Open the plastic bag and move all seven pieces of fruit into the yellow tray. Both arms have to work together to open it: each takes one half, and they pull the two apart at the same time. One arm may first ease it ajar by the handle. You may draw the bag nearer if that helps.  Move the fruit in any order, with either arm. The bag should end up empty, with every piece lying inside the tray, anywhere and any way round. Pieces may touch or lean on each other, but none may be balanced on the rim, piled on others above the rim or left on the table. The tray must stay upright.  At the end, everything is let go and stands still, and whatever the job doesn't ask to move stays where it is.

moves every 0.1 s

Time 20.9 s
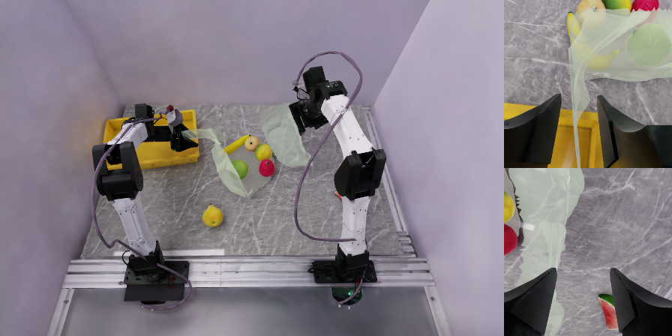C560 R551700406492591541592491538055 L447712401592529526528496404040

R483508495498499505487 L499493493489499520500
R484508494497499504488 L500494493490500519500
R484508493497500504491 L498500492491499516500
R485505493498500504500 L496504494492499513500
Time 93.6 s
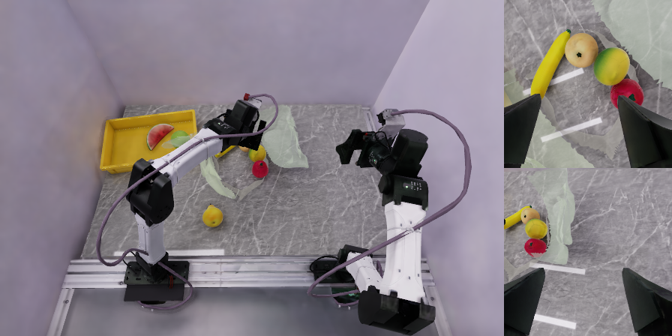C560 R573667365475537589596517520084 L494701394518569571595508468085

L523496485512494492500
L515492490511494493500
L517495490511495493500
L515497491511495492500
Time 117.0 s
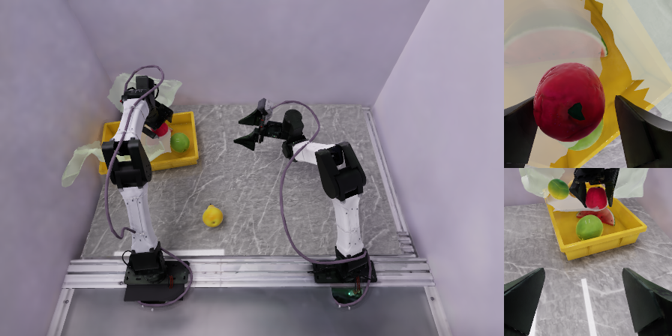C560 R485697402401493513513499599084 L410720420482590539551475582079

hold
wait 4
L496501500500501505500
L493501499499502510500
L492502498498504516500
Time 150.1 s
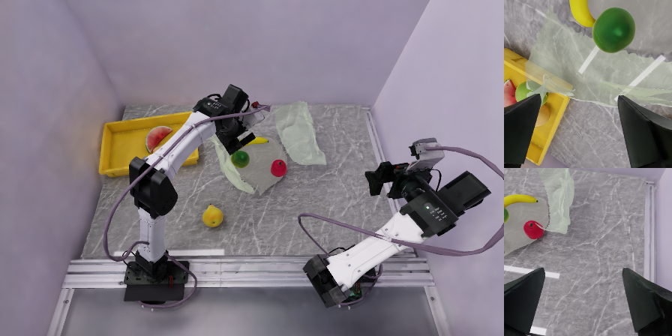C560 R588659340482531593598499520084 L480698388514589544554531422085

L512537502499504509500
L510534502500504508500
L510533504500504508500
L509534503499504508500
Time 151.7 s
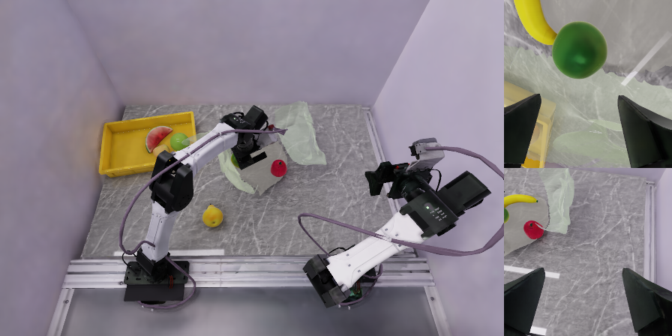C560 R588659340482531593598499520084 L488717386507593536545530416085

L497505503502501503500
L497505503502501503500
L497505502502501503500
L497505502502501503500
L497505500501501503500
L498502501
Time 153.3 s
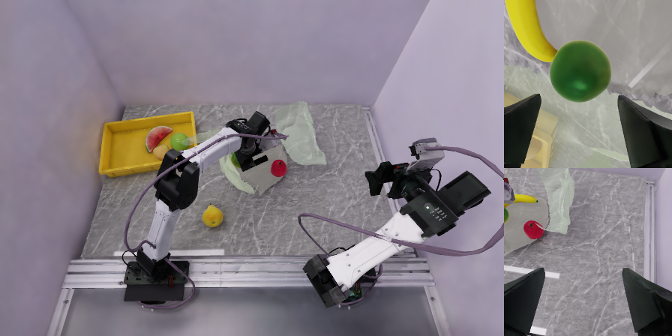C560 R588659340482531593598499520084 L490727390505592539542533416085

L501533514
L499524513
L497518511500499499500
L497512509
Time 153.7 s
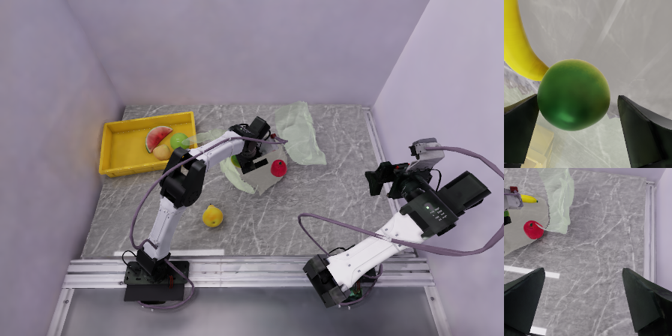C560 R588659340482531593598499520084 L490734392504592538542533415085

L498508506
L498504504
L499500504
L499499504
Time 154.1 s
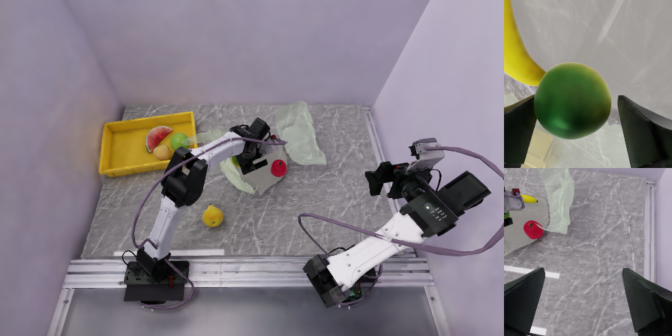C560 R588659340482531593598499520084 L490736393503593538541533415085

L498499504500499498494
L499499504500499498494
L499499503500499499488
L500499502500500499488
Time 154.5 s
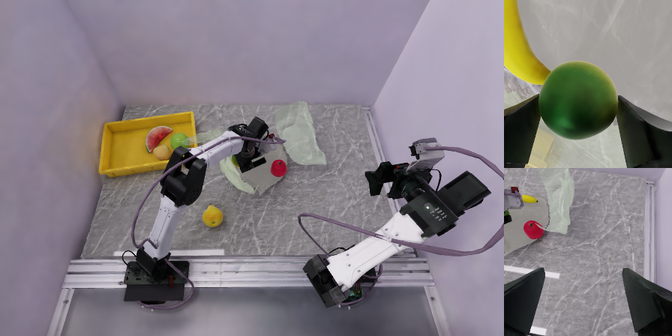C560 R588659340482531593598499520084 L488736394503592538543533416076

L502499500500500499488
L503499500500500499488
L503499500500500499488
L503499500500501499488
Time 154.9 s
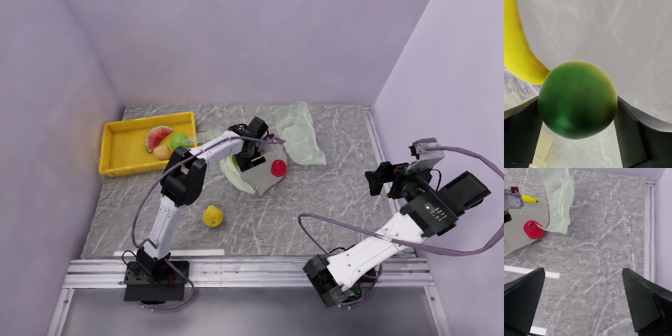C560 R588659340482531593598499520084 L488736394503592538543533416071

L503499500500501499504
L502499500
L502499500
L500493497499500501500
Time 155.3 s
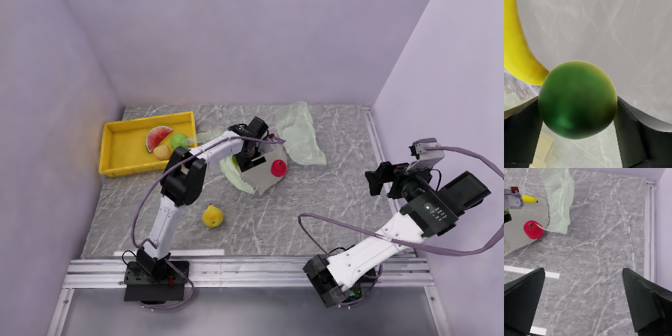C560 R588659340482531593598499520084 L489736394504593538543533416071

L498486493498499502500
L499474487498499502500
L500466480497499503500
L501463480498499502500
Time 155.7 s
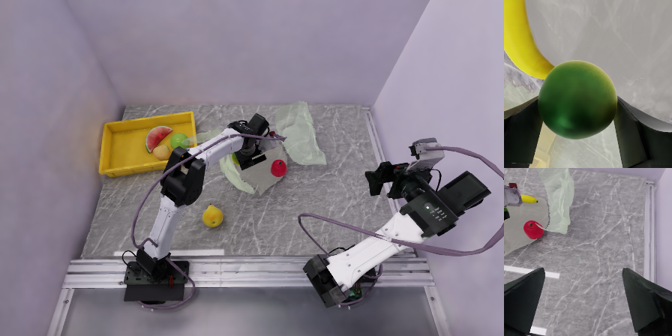C560 R588659340482531593598499520084 L489732393503593536542532415071

L506457483501500500500
L504464487
L500470490
L496474492502498499500
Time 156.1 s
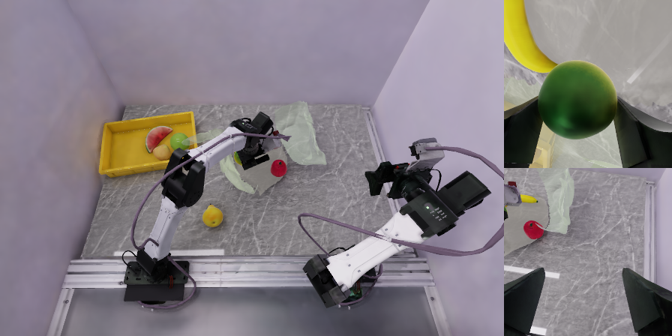C560 R588659340482531593598499520084 L491728391504593535541531414071

L496476494503497499500
L496476495503497499500
L497476495503497499500
L497478496503498499500
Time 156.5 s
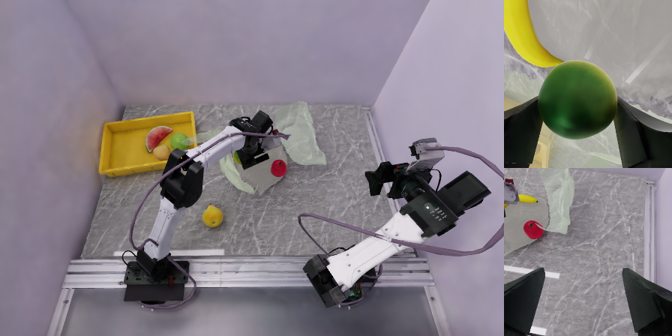C560 R588659340482531593598499520084 L491725390504593536542531415071

L499485497
L499495498
L498504499
L498508500
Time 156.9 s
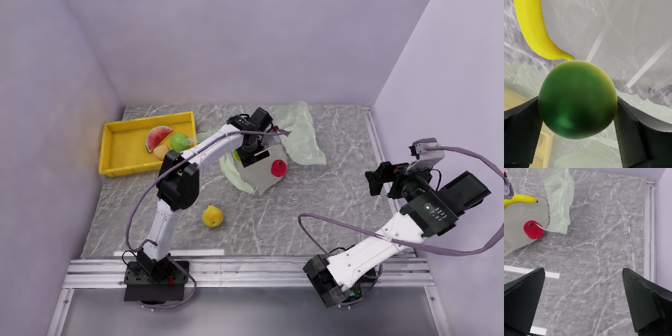C560 R588659340482531593598499520084 L491720389505592538543533416071

L498508500
L498508500
L499508500
L499508500
L499508500
L499508500
L499507500
L496500496497500503500
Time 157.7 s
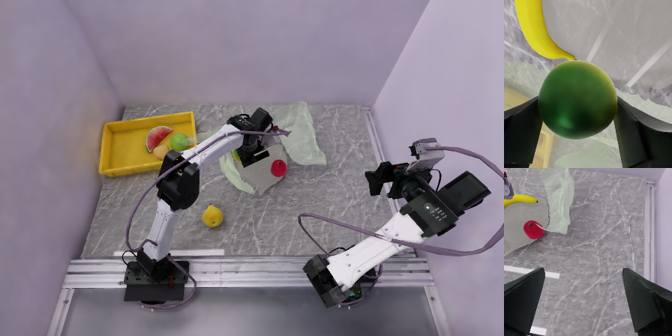C560 R588659340482531593598499520084 L491720389505592538543533416071

L493491491495500504500
L493475491495500504500
L495458494
L499448503502499498500
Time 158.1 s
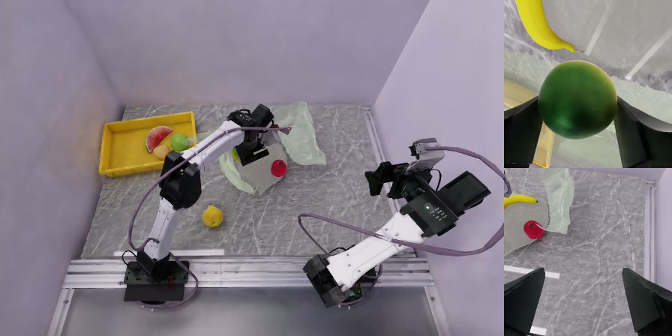C560 R588659340482531593598499520084 L490715388502593536543531415071

L499448507505498496500
L493452517509494493500
L488455524512491491500
L480461531514488489500
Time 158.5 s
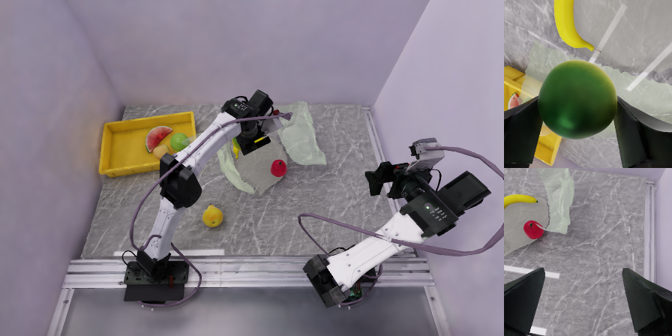C560 R588659340482531593598499520084 L490703392506590543547535419071

L475459537517485486500
L473455540521484484500
L472449538524484482500
L471446537526484482500
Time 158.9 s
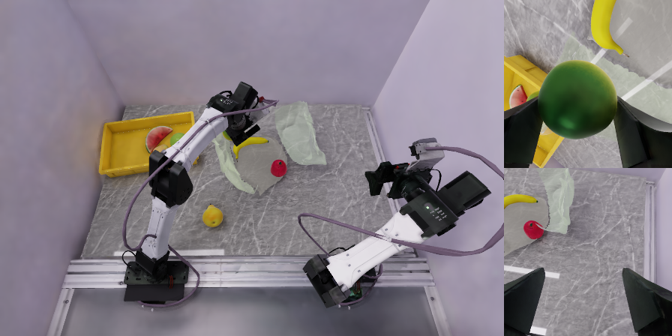C560 R588659340482531593598499520084 L481700401506585552561539431071

L469446538526483482500
L476452533523486484500
L473458533521485485500
L471463531519485486500
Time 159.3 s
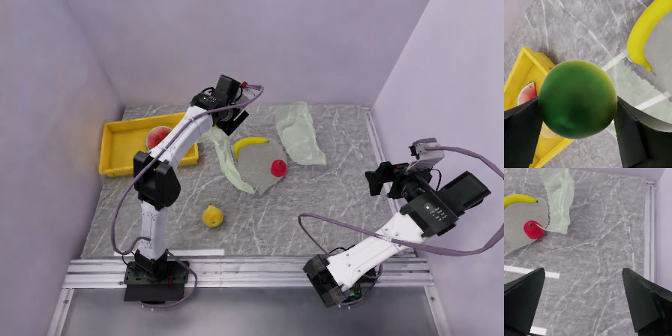C560 R588659340482531593598499520084 L472694409506576565574541446071

L471465529518486486500
L464464529518484486500
L461463528518483486500
L462463527517483486500
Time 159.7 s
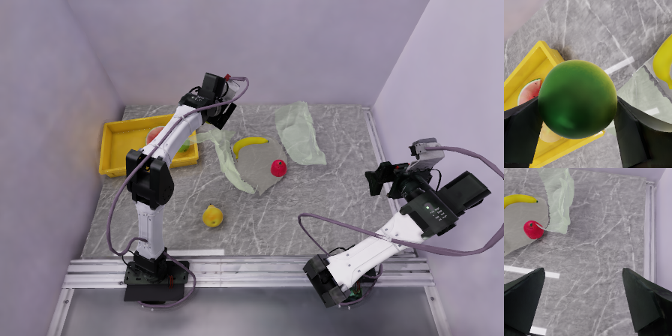C560 R588659340482531593598499520084 L461694416501571571584538461071

L459465525516483487500
L458469523515484488500
L455473521514484489500
L468472515513488491500
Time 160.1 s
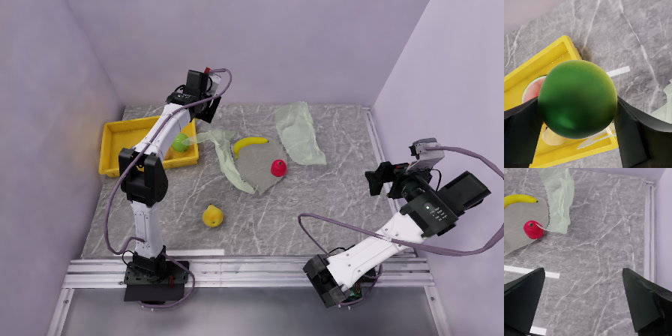C560 R588659340482531593598499520084 L448695421494567574591533477071

L468471515513488492500
L467471515513488492500
L460474516513486491500
L464475514512488493500
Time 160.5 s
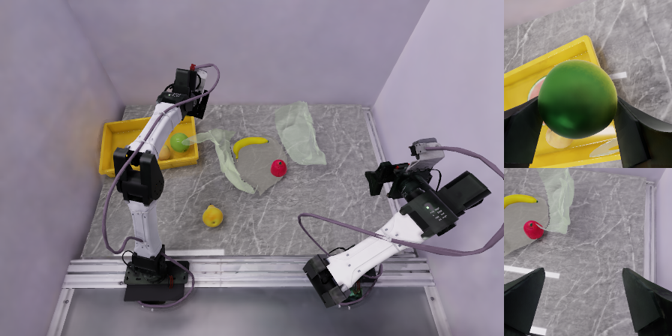C560 R588659340482531593598499520084 L438695424488565575595530489071

L461479514512487493500
L462481513512488493500
L458484514513486492500
L464483513512489494500
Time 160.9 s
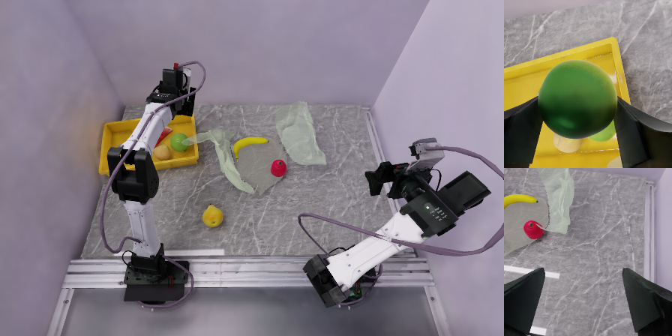C560 R588659340482531593598499520084 L427696426482563575597526502071

L462483513513488494500
L463484513514488494500
L459488513514487494500
L464486511512489495500
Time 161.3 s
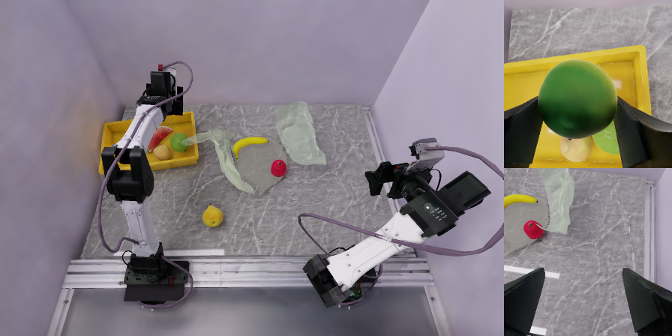C560 R588659340482531593598499520084 L416699427476561576597521514071

L461485512514489495500
L461488512514488495500
L457494512514487495500
L464491510513490496500
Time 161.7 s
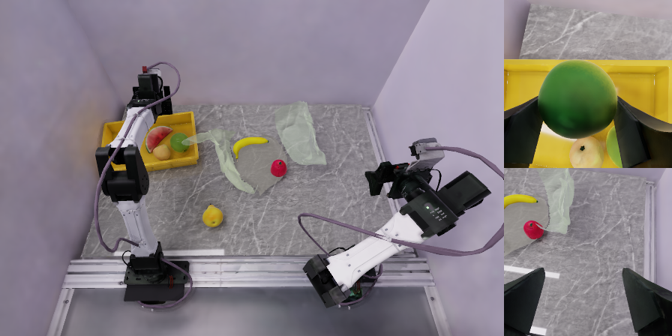C560 R588659340482531593598499520084 L405700428469558576595516526071

L462493510514489497500
L462499510515489497500
L458503509515488497500
L464497509514490497500
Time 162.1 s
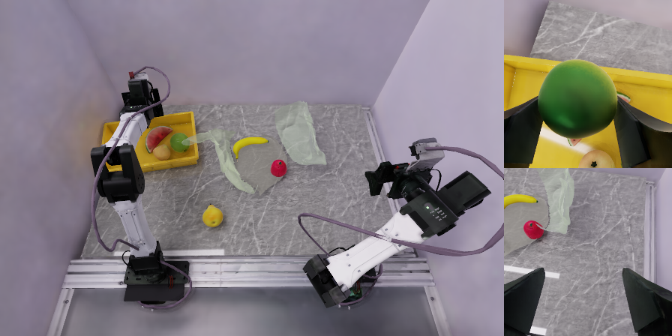C560 R588659340482531593598499520084 L394705428463554575592512537071

L463498508515490498500
L464501506516490498500
L462508502517490499500
L459511497517489499500
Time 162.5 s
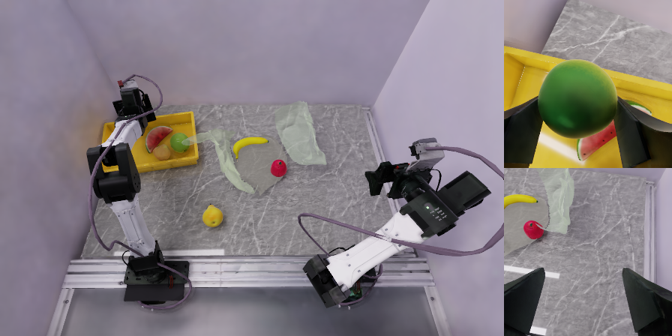C560 R588659340482531593598499520084 L385712426457551575589507546071

L458509495518489499500
L460506494518489500500
L465508497517490500500
L470510500515492501500
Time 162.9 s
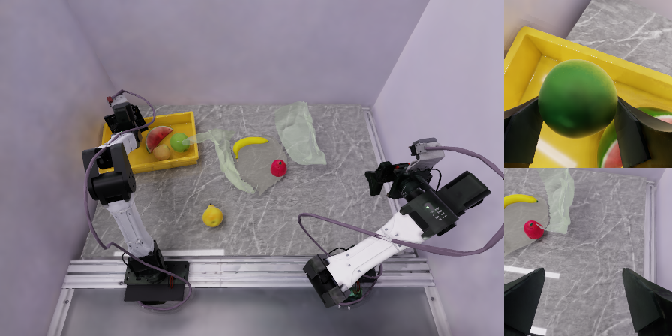C560 R588659340482531593598499520084 L375721421450547573583502555071

L475511503513494501500
L478510503511495501500
L483500504510497501500
L487496507509498502500
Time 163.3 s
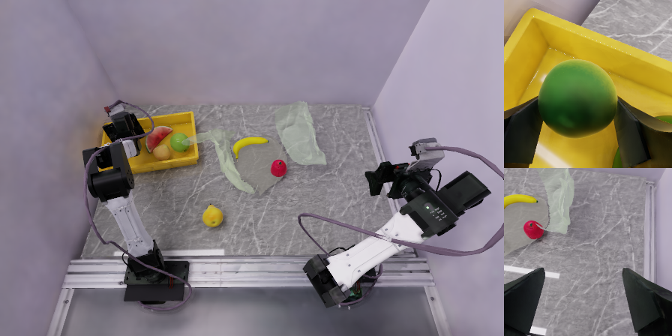C560 R588659340482531593598499520084 L370729419448545572581500559071

L490495509507499502500
L492498510506499501500
L492501508505499501500
L492498509505499501500
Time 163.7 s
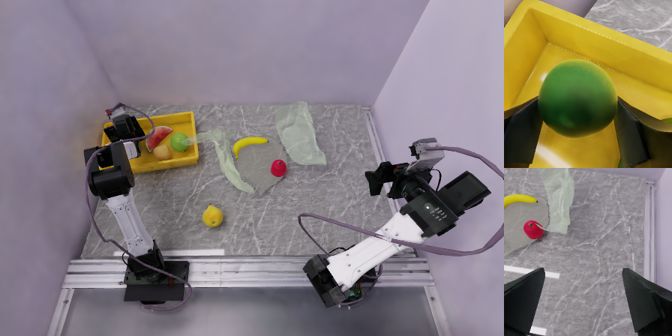C560 R588659340482531593598499520084 L370733419448546572581500559071

L491492510506499502500
L491493510505499501500
L491496509505499501500
L491497509504499501500
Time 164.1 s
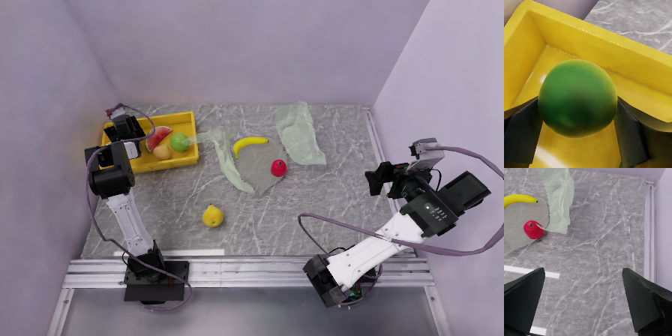C560 R588659340482531593598499520084 L369734420447545572581500559071

L492497507504500501516
L492497506503500500516
L493496505503500500514
L494493506503500501500
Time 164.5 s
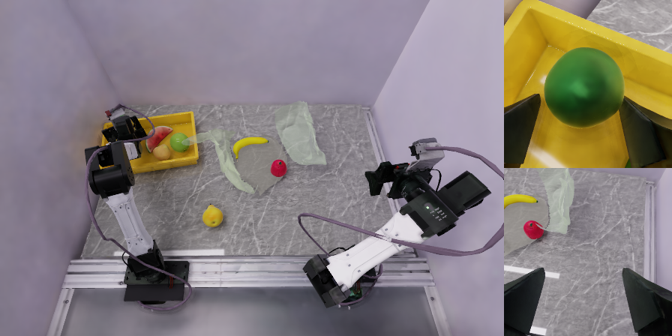C560 R588659340482531593598499520084 L368735420447545572580500560086

L495492506503500501500
L495491506503500501500
L496491506503500501500
L497491505503500501500
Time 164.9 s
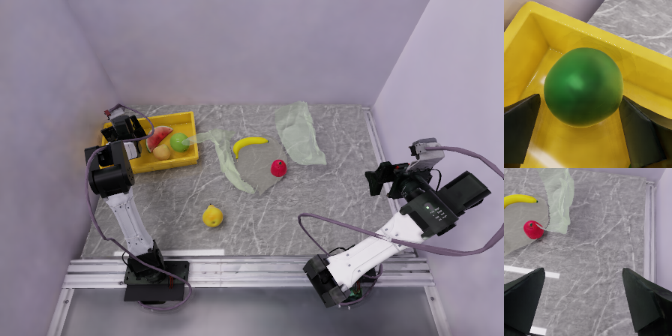C560 R588659340482531593598499520084 L367734421446544572580499560086

L498493504
L499495502
L500497501
L500497501
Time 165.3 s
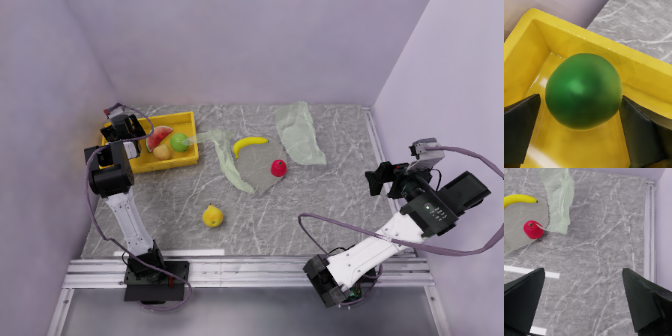C560 R588659340482531593598499520084 L367733421446543572580499560086

L500498501
hold
hold
hold
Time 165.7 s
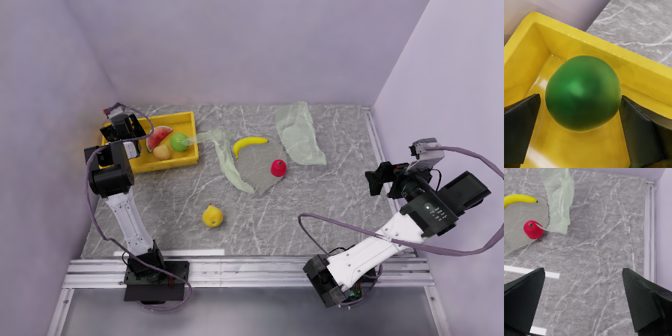C560 R588659340482531593598499520084 L367733422446542573580499560086

hold
L504497493
L509494487
L518488477498502500500
L528481469496504500500
L525472477499504501500
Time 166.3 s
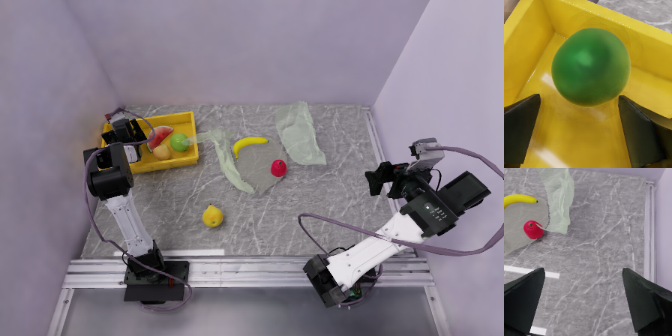C560 R588659340482531593598499520084 L370734415447545571580500560086

L533457485498509502494
L542453490495514503494
L550452487492518503488
L555448487491520504488
